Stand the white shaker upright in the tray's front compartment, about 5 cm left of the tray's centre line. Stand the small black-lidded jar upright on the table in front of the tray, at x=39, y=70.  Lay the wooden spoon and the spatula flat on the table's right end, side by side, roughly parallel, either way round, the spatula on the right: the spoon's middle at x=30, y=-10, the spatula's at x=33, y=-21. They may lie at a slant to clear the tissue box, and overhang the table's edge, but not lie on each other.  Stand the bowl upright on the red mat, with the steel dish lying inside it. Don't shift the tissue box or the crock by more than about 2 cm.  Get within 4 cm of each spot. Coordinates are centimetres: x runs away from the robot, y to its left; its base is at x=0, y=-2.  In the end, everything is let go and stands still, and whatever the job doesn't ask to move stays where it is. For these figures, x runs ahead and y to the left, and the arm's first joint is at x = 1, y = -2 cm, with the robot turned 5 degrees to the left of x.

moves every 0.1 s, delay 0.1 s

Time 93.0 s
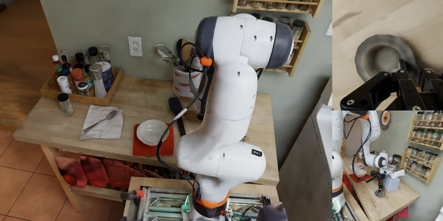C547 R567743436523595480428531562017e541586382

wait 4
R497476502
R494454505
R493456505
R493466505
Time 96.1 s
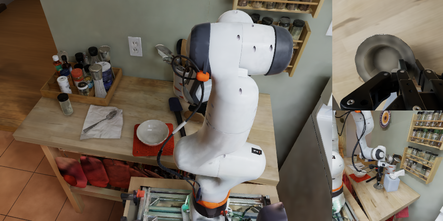C547 R556730439525595480423532555017e535583369

R455485491502491500490
R464487491502493500490
R463487491502493500490
R462486492502492500490
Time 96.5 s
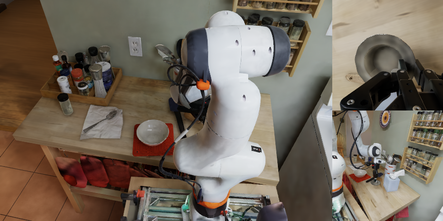C547 R544727439526595483418531548017e533582365

R456486492501491499490
R465488493501493499490
R464488494501493499490
R462487495502493500490
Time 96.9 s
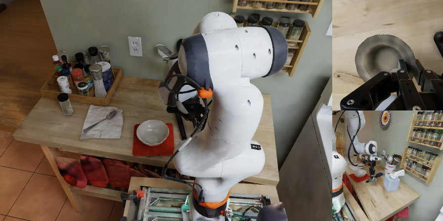C547 R534725438528595485414531540017e531582362

R456486497502492500490
R465487497502494500490
R464487498502493499490
R462488498502493499490
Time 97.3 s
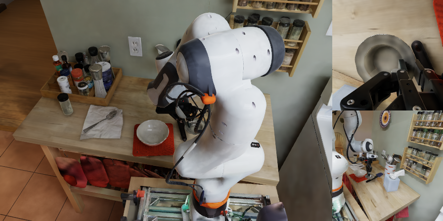C547 R521723438529595488410531532017e529582360

R456488498501493499490
R465490498501495500490
R463492498501495500490
R461495499501494500490
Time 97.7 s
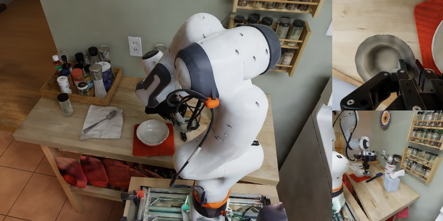C547 R510720438530595491408531523017e528582359

R454496499501492499490
R463498498501495499490
R461500498500495499490
R459501499500494499490
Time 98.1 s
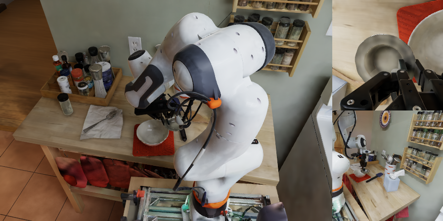C547 R500718438530595495406531516017e527582360

R454501500500492500490
R463501500501494499490
R466511500501495499490
R468521501501495499490
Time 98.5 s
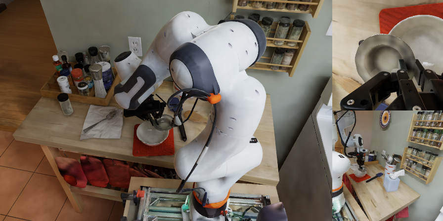C547 R487719437530595497405530506017e524583364

R469527502501495498490
R475524503502497499490
R483526505
R490526506503500501490
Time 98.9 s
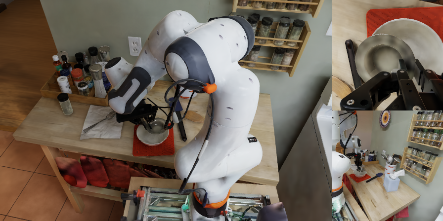C547 R480724436532595497405532500017e521584372

R494526506503501501490
R496524505503501501490
R497521506503502501490
R498518506504502501490
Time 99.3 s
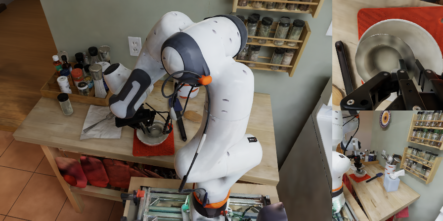C547 R478730436532595497405532499017e520586378

R498515507504502501490
R498514507504502501490
R498513506504501501490
R498513506504501501490
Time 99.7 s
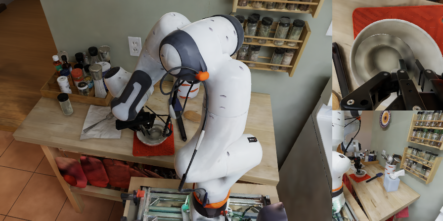C547 R478734436532595497405532499017e519587381

R499511506504501501490
R499508505503502501490
R498506505503502501490
R499504505503502501490
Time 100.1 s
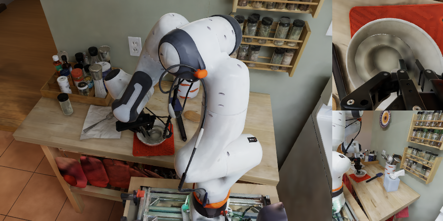C547 R478736436532595497405532499017e518588383

R499504505504501501490
R499503505504501501490
R499503503503501501490
R500503500
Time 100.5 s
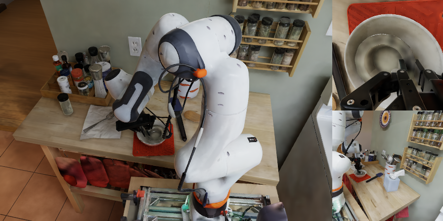C547 R478737438531595498405531501017e518588384

R500502499
R501501498
R501500498
R501499498
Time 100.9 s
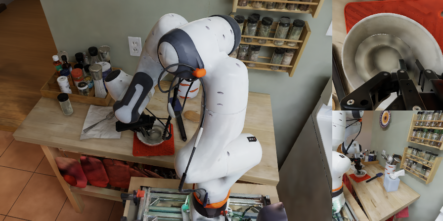C547 R477738438531595499405531501017e518588384

R502499499
R502499499
R502499500
R502498500
R502498500
R502498500
R502498500
R502498500
R502499500
R502499500
hold
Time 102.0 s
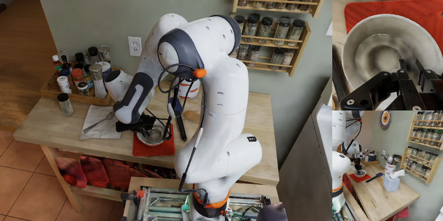C547 R477737438531595500405531501017e518588384

hold
hold
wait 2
R500500500500500500514
R500500500500500500512
